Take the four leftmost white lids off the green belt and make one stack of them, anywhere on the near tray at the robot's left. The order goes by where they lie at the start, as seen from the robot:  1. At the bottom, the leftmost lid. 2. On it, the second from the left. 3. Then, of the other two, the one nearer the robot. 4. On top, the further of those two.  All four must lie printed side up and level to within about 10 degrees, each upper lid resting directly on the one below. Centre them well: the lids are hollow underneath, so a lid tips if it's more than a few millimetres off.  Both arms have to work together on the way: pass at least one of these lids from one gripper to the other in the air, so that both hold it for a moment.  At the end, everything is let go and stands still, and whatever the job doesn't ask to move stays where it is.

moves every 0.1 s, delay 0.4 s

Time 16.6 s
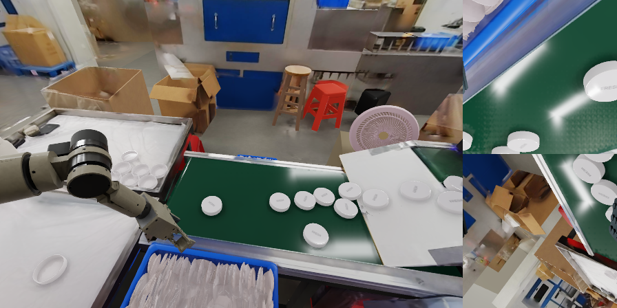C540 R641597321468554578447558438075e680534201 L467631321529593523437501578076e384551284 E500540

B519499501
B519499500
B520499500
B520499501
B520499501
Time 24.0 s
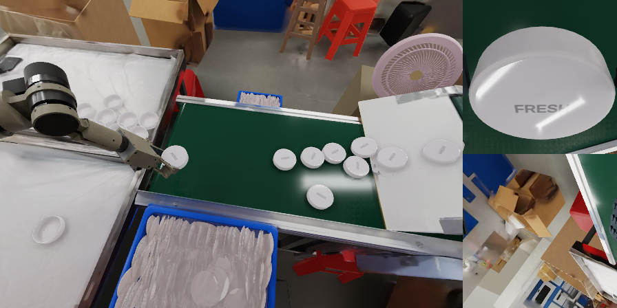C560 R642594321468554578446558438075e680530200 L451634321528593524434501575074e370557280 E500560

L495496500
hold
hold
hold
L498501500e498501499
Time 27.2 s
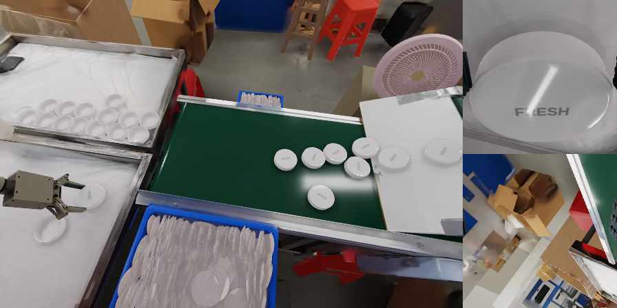C560 R642592325468554578447558438075e681529204 L382659304535593513463501593073e327564238 E500560

hold
L500501500
L500502500
L500503500
L500503499
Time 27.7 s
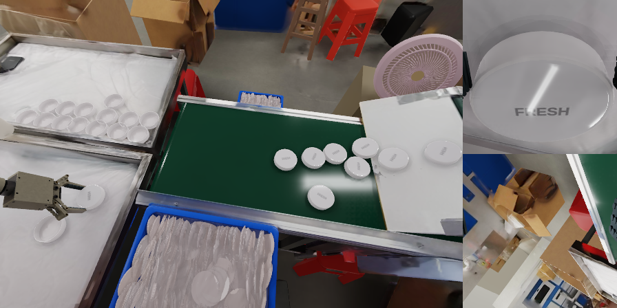C560 R642592325468554578447558438075e681529204 L381660303534593513463500593073e327564238 E500560

hold
L500501500
L500502500
L500503500
L500503500
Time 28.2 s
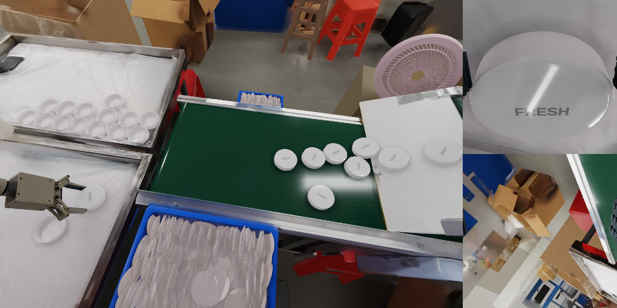C560 R642592325468554578447558438075e681529204 L381661303534593513463500593073e327564238 E500560

L500502500
L500502499
L500500500
hold
hold
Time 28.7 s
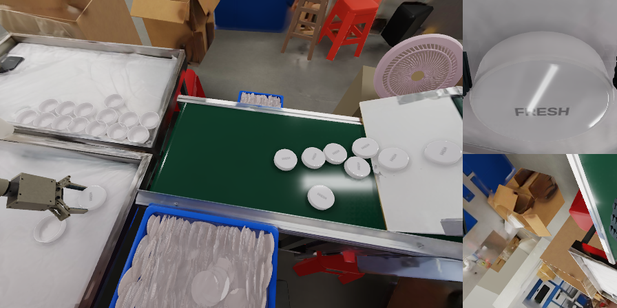C560 R642592325468554578447558438075e681529204 L381662303534593513463500593073e328565239 E500560

hold
L500501500500500500514
hold
hold
hold
hold
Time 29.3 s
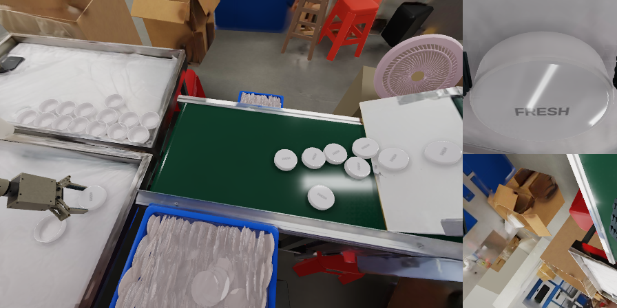C560 R642592325468554578447558438075e681529204 L381662303534593513463500593073e328565239 E500560

hold
L500501499
L499502499
L498503499
L498503499
L496501498
L494499498
L488481496
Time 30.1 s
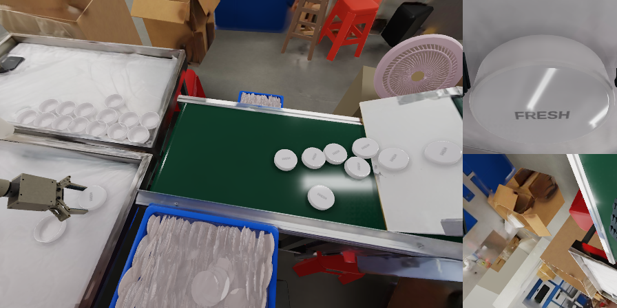C560 R642592325468554578447558438075e681529204 L381663303534593513463500593074e327565238 E500560

L483463494
L489475498
L497494501
hold
hold
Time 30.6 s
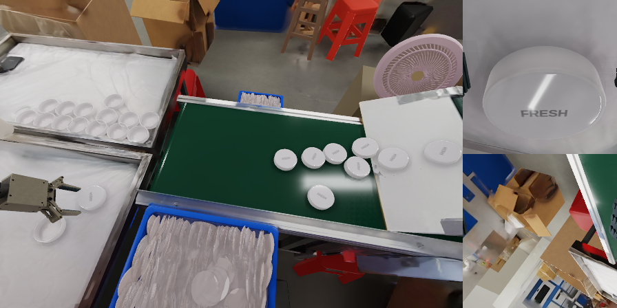C560 R642592325468554578447558438075e681529204 L378660302534593513464501593074e326564236 E500560

R500501501e500499501
R501502501498500500500e500496504
R502505501496501500500e499493508
R501507502495502499500e499490511
R501509503493503499500e498487516
R501510505491503499500e497484520
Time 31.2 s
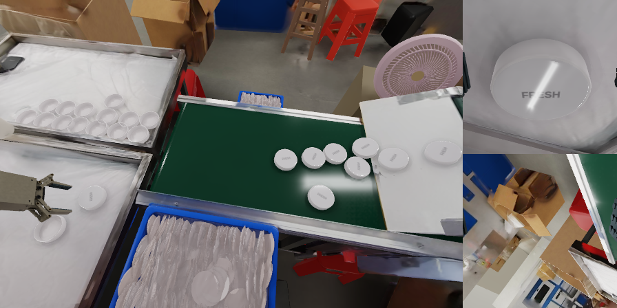C560 R642593325468554578447557438075e681528205 L375654301534593513463500593074e325562233 E500560

R501512506490504498500e496483525
R500513506489505498500e494483528
R498514507489505498500e492483531
R495515510489506498500e490484535
R493516511489507498500e487485539
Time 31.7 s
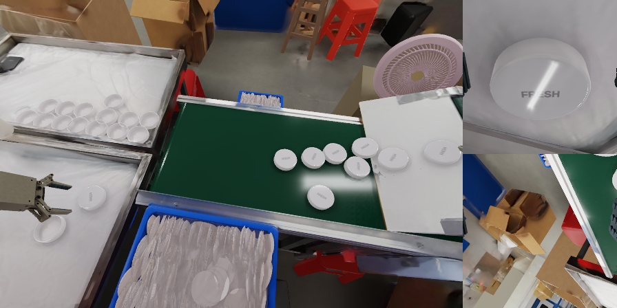C560 R642598323473565571444550434075e679523210 L374655298534593513464500593074e324563231 E500560

R489516512490507498500e484487541
R485517513490508497500e482490544
R480519514491509497500e479494546
R475520514492508498500e477498546
R471521514493508499500e474502546
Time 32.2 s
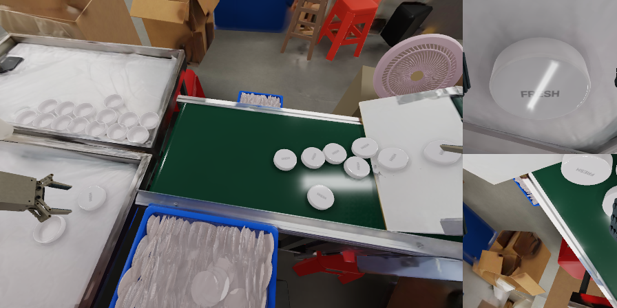C560 R640606328484579559437537432075e673515228 L374655298534593513464500593074e324563231 E500560

R465522513494509500500e472506546
R460524512495509500500e470510545
R456524510495509501500e468514543
R452525507496510502500e466517540
R448526504497510503500e465520537
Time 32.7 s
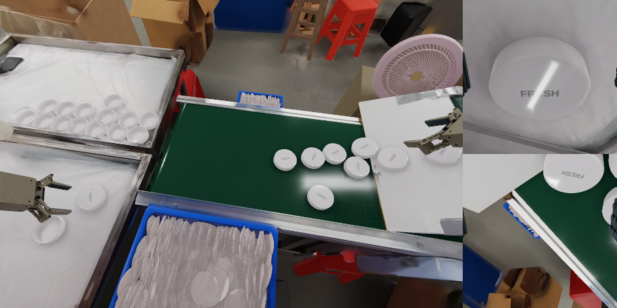C560 R628616336496588548426530439075e661513252 L374655298534593513464500593074e324563230 E500560

R445526500498508504500e465522533
R444524497498509504500e465524529
R444523494498509505500e466525525
R444522491498509506500e467525521
R447520488498509506500e468525517
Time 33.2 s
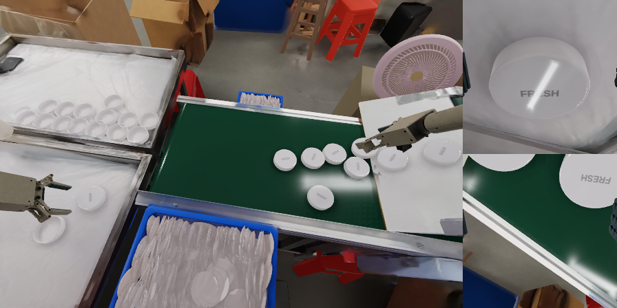C560 R602630340501591542415523453075e643522274 L374655298534593513464500593074e324563230 E500560

R449518487498508506500e470524514
R453516486498507506500e473522511
R457513485498507506500e475520508
R462510486499507506500e478517506
R468508488499506505500e482514504
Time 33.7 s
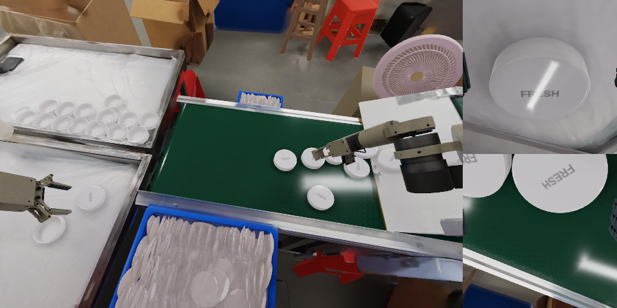C560 R576640336499592539407513467075e627533285 L374655298534593513464500593074e324563230 E500560

R475506490498504504500e485512503
R482504492499503503500e490509502
R490503495e494505501
R496501498e497502500
hold
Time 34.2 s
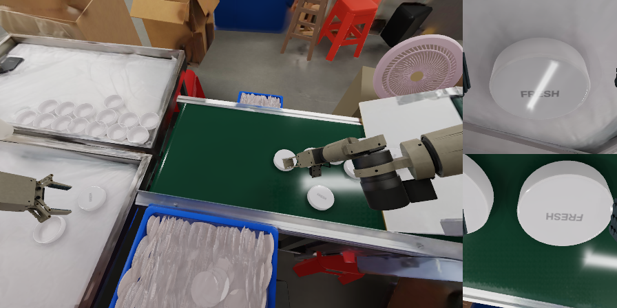C560 R553647328494593536402501480075e614544289 L374655298534593513464500593074e324563230 E500560

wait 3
R500507501
R500512501
R500514501
R500514501
R500514501
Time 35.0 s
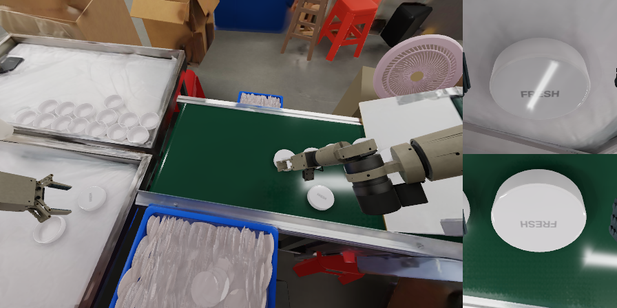C560 R550647330493593536402500482075e612545293 L375654301534593513463500593074e325562233 E500560

R500514501
R500510501e495502500
R499508502e495500500
R499507505
R499505506
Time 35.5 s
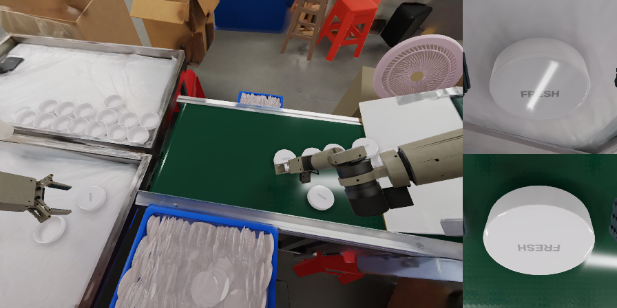C560 R550655328493593536402500482075e611551290 L374655298534593513464500593074e324563230 E500560

R499502507
R499500506
R499500505
R499500503500500500480
R499500501500500500480
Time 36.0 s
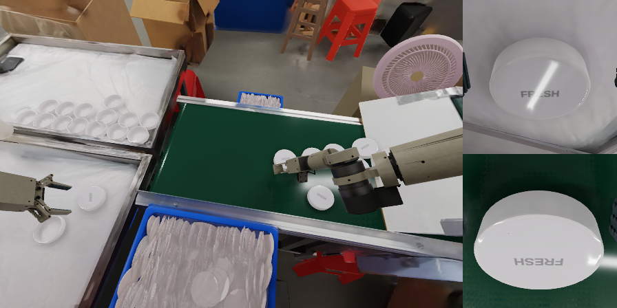C560 R549659330493593536402500482075e609553290 L374655298534593513464500593074e324563230 E500560

R499500500500500500484
R500500500500500500484
R500500500500500500484
R500497500
R500494500
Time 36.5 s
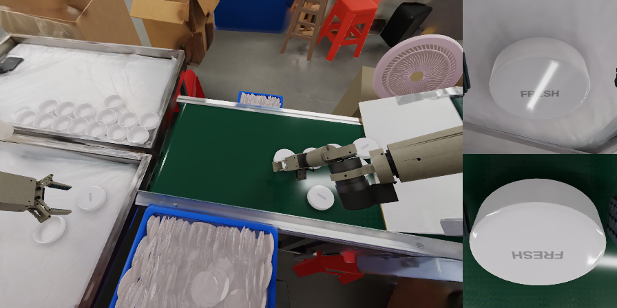C560 R549659332493593536402500482072e608552290 L374655298534593513464500593074e324563230 E500560

R500485500
R500478500
R500486501
R500496501
hold
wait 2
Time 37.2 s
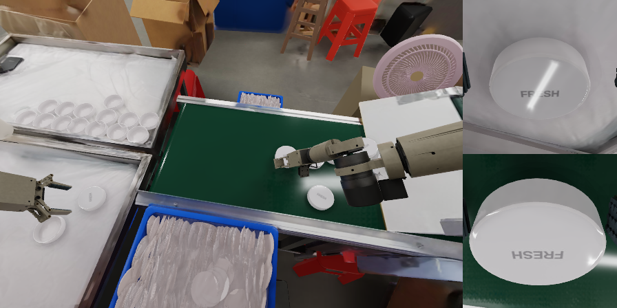C560 R549652332493593536402500482072e609548290 L374655298534593513464500593074e324563230 E500560

R491493496500492500490
R482485491500484500490
R480483490500482500490
R480484490500482500490
R479484490500483500490
R479484490500483500490e493483498
R479484490500482500490e493482498
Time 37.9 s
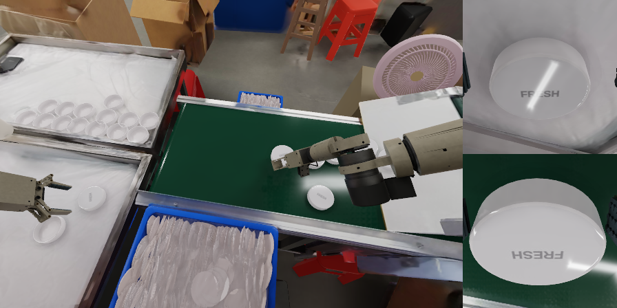C560 R544648329488593534406500467072e609544289 L374655298534593513464500593074e324563230 E500560

R479485490500482500490
R478485490500483500490
R478485490500483500490
R478485490500482501490
R479485490500482501490e490486497
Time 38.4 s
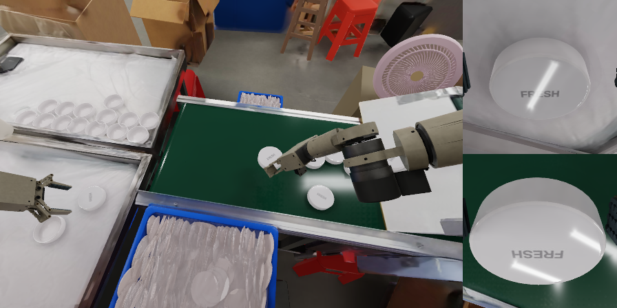C560 R533639323477593528423500437073e607537289 L374655298534593513464500593074e324563230 E500560

R479485489500483500490e486485497
R479484490501483500490
R478485490500483500490
R478486489500483500490
R477485488500483501490e484493497
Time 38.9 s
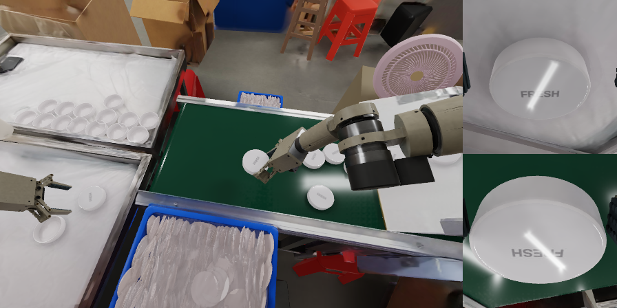C560 R522632317468593518449499414073e603532288 L374655298534593513464500593074e324563230 E500560

R478485489500482500490e481491496
R479485490500483500490
R477485489500483501490
R487492494500490500490
R496498498e494494497
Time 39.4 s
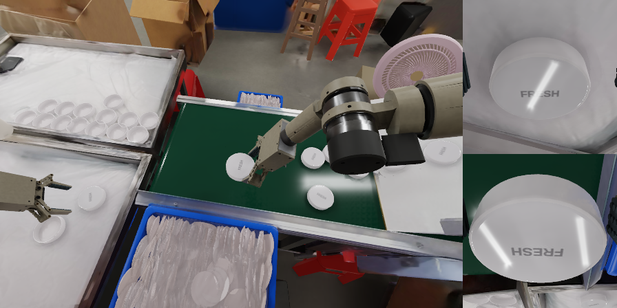C560 R511624312464593508477499403073e597530287 L374655298534593513464500593074e324563230 E500560

Re497493498
hold
hold
hold
L503499502e501500502
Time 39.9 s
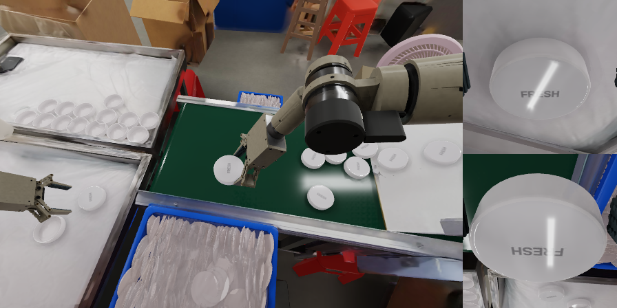C560 R503619308464593500499499400074e590530286 L374655298534593513464500593074e324563230 E500560

L511498507500501499500e503501509
L522496514500502498500e507503519
L532494521500503498500e512504528
L542492525500505498500e517503536
L552489527500506497500e522502542
L561485528500506497500e528500546
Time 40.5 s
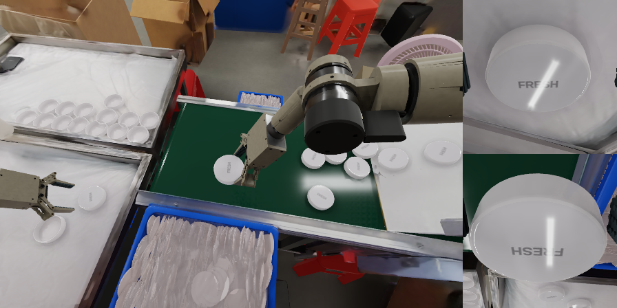C560 R504617311464593500499500400074e590528290 L378653303535593513464501593074e327562237 E500560

L568482527500506498500e535498548
L573479523500507498500e541496548
L578477518500508498500e547493546
L581476512500509499500e553490543
L581475505500509500500e556488538
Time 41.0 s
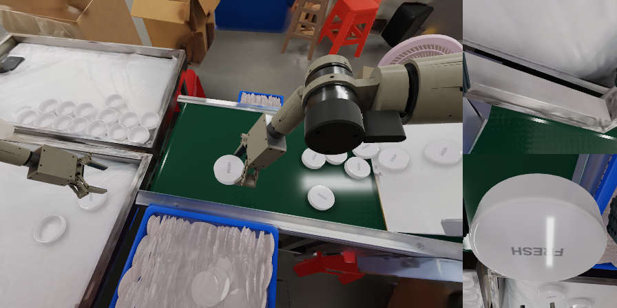C560 R504618311464593500499500400074e591528290 L405648317541591509473503596074e338563257 E500560

L579475498500508501500e558486531
L576476492500507501500e558485525
L571478487500507501500e556485518
L564480482501507502500e552485512
L555483480501506502500e547487507
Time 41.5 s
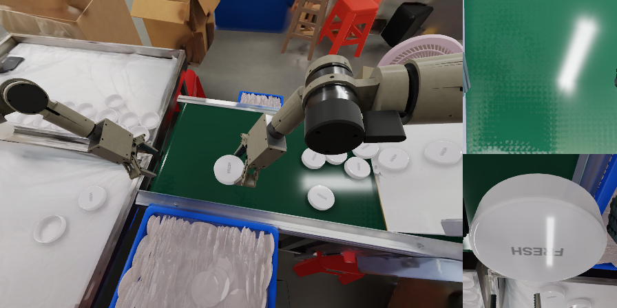C560 R504618311464593500499500400074e591528290 L447635324543590502487504599074e364558279 E500560

L546487481501505501500e540489503
L537490483501504501500e533491501
L526493486500503502500e525493500
L515496491e515496499
L505498497e504499500
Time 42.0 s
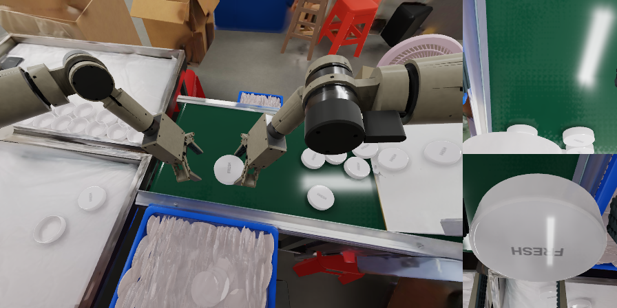C560 R504619308464593500499500400074e590530286 L481626313540591498499503600074e391552285 E500560

hold
hold
hold
hold
L504498501
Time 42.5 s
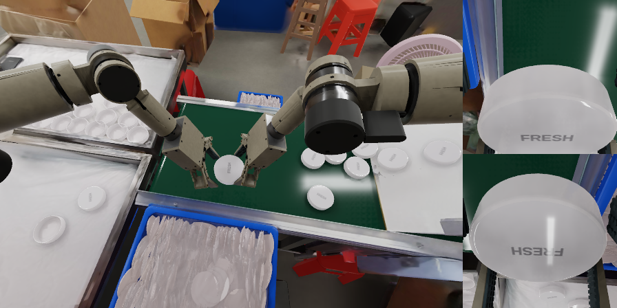C560 R503619308464593500499500400074e590530286 L491623308539592496502503600074e401549285 E500560

L508495502501500501500
L508495501
L506496501
L504497501
L502498500
L501499500500500500481
L501500500500500500481
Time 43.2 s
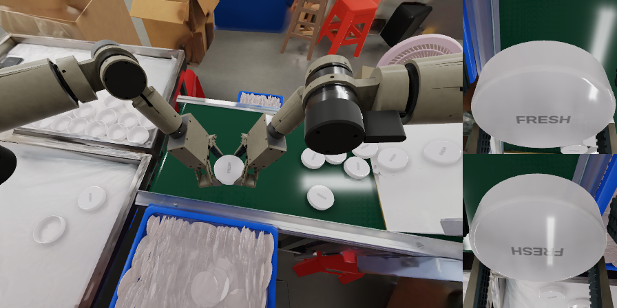C560 R503619308464593500499500400074e590530286 L493622308538593497502502600074e404548285 E500560

L500500500500500500484
L500500500500500500484
L500500500500500500484
hold
hold
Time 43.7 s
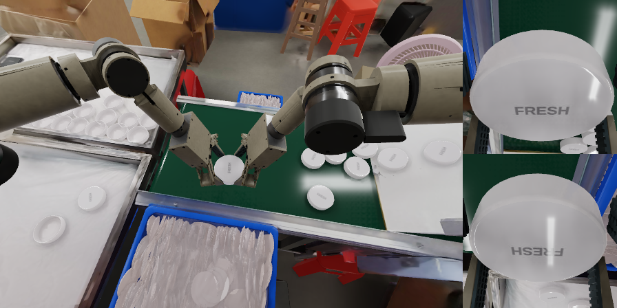C560 R504619308464593500499500400074e590530286 L494621308538593497502502600073e405548285 E500560

hold
hold
R500500500500500500514
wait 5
R503498500
R506496500
R512492500
R517489500e512476494
R511493500e505480494
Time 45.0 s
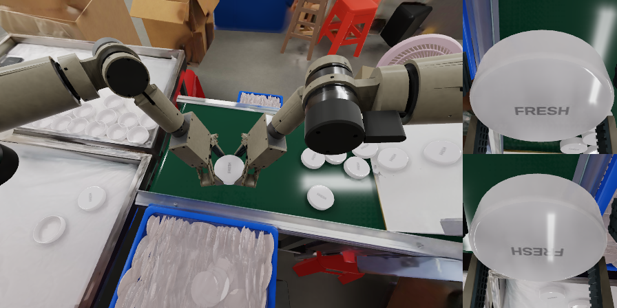C560 R504619308464593500499500400075e591529286 L494621308538593497502502600073e405548285 E500560

R505498502
hold
hold
hold
L497501502e498501500
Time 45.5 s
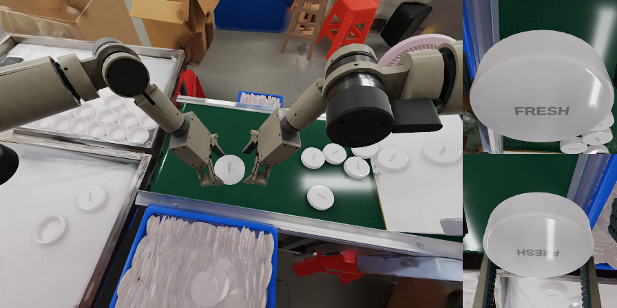C560 R509615308464593500499500400075e594523285 L494621308538593497502502600073e405548285 E500560

L489503507e491502501
L479506512500498499490e480505502
L468509517500496499490e470508502
L457513520499495499490e462510500
L448517520499494498490e454512497
L440520519500494499490e448514493
L432522516500493500490e445515488
